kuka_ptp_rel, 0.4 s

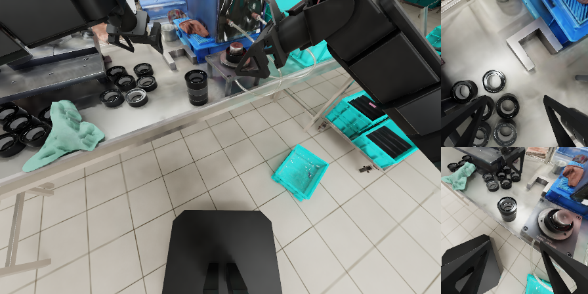R joints -63 34 53 -107 -74 3 67, 567 -37 151, 32 67 -67, 91 -42 0, 85. L joints 86 -42 -85 81 86 34 -66, 711 264 103, 42 -5 -90, -10 -100 1, 95. Torso joints 100. Base. Camera 219 27 343, 49 -1 -87, 1 -100 2

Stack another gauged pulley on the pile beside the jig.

R: GRIP(85.6)
L: PTP_REL {A1 -1.54, A2 0.00, A3 0.00, A4 -7.42, A5 0.00, A6 -0.73, A7 1.97}
L: GRIP(95.6)
